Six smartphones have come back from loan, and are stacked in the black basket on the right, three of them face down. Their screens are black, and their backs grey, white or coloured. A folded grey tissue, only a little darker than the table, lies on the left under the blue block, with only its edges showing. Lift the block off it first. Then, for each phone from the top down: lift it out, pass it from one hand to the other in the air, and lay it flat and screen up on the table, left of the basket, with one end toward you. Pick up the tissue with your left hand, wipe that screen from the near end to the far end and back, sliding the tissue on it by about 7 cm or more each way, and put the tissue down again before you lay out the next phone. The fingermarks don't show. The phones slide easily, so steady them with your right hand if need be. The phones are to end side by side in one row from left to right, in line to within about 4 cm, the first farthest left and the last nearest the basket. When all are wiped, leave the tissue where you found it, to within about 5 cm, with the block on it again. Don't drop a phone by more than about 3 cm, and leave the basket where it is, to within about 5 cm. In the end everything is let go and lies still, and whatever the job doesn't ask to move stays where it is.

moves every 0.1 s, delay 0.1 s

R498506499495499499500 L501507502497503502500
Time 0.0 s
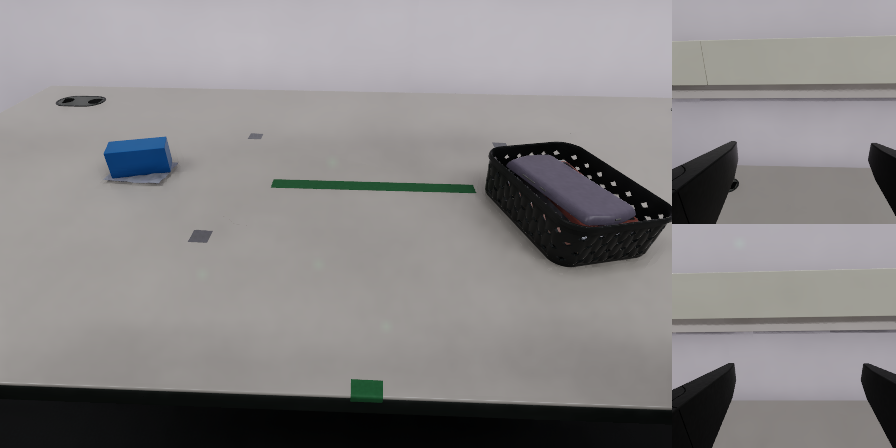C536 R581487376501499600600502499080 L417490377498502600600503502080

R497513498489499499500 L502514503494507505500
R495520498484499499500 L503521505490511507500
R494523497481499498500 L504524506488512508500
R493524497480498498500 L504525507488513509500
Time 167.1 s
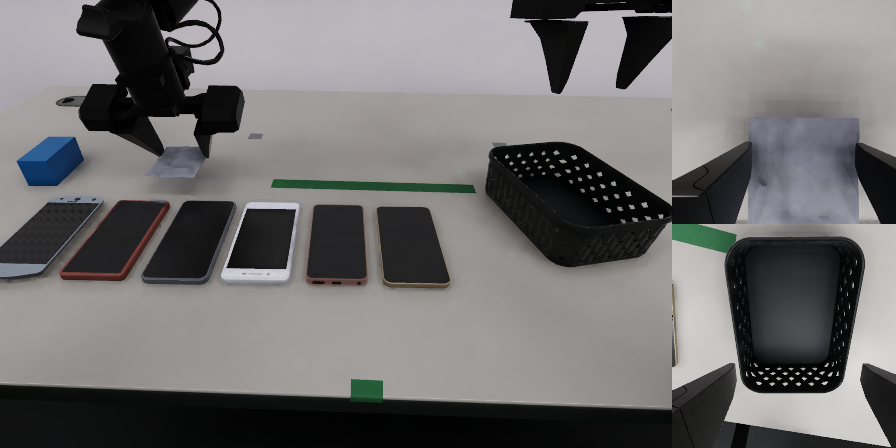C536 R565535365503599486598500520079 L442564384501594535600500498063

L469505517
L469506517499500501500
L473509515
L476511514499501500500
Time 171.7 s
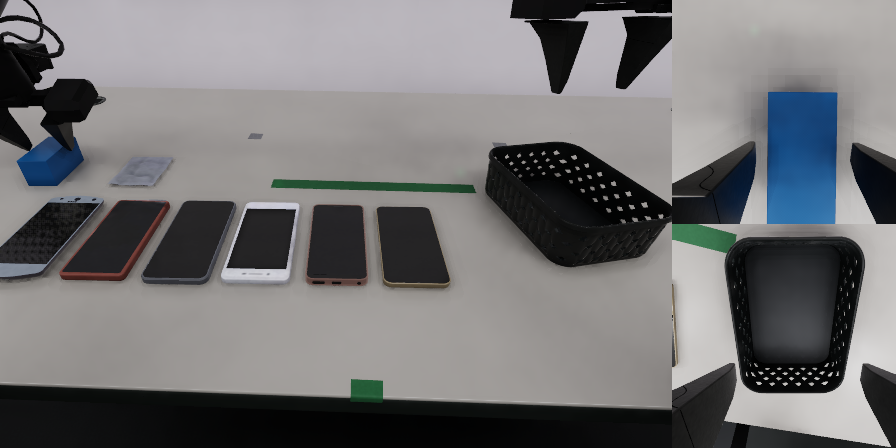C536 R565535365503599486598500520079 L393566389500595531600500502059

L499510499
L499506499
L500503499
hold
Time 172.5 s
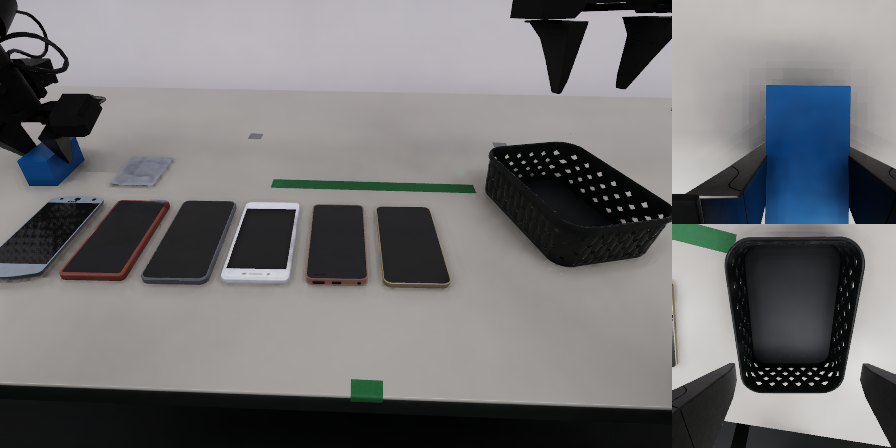C536 R565535365503599486598500520079 L393570389500595531600500502040

L500492499500500500490
L500482499500500500490
L500477500
L499476501
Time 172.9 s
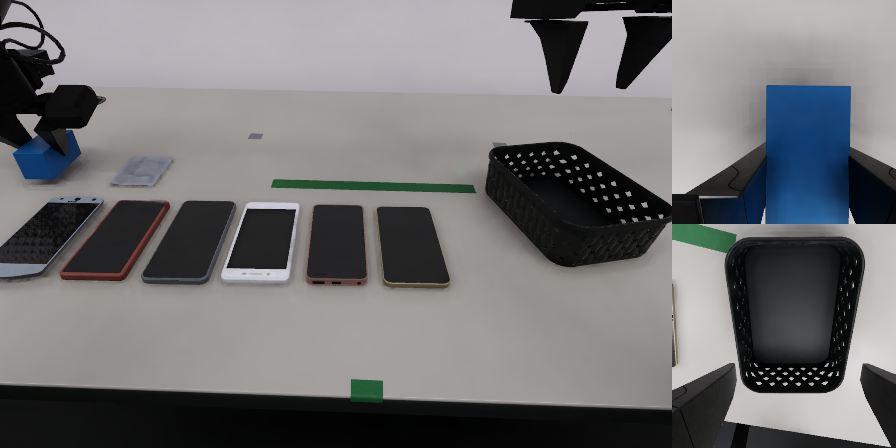C536 R565535365503599486598500520079 L393566388499595531600500502040

L499485501
L499494501
L500500500
hold
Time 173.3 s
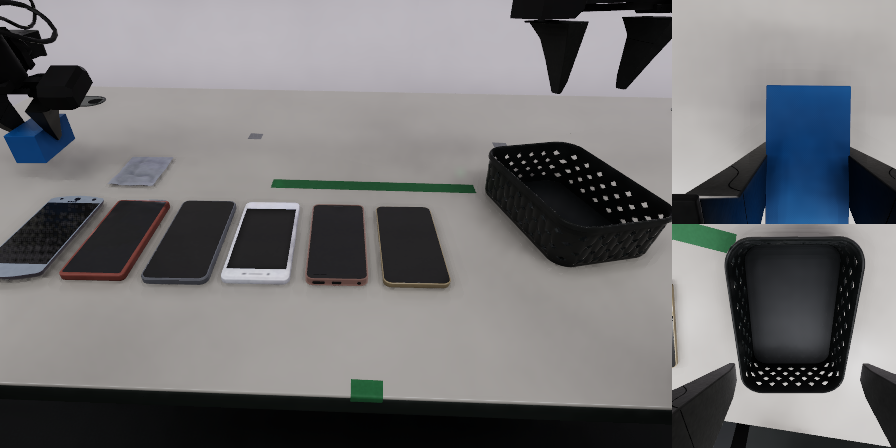C536 R565535365503599486598500520079 L392561389499595531600500502040

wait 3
L508499501
L517499500
L527499500500501500490
L533498501
L536498501500501500490
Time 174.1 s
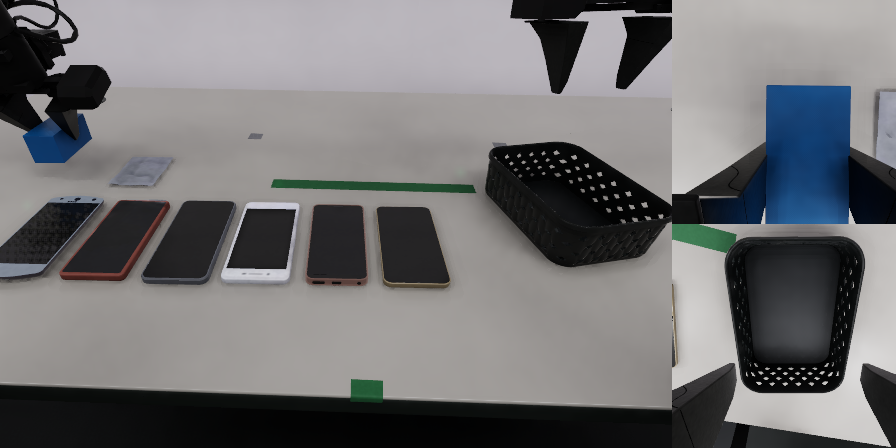C536 R565535365503599486598500520079 L400560389500595531600500500040

L536498501
L535500500499501500490
L535501500
L531507501
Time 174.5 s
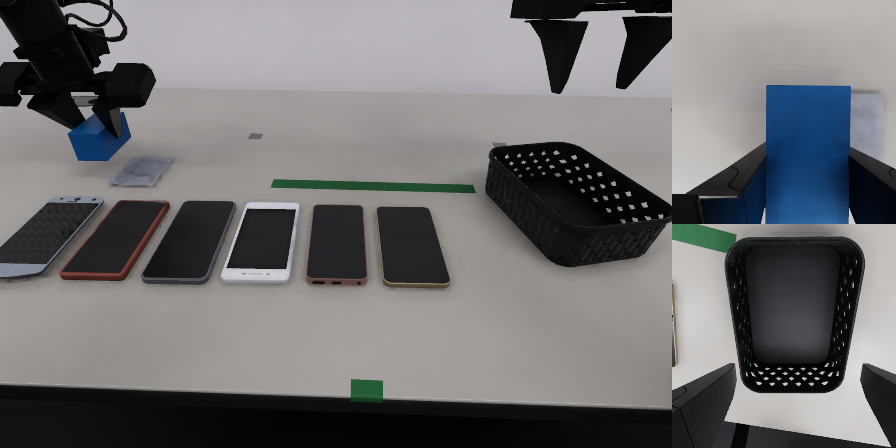C536 R565535365503599486598500520079 L415560389500595530600500499040

L526513501500501500490
L514517500
L506518500
L501514500
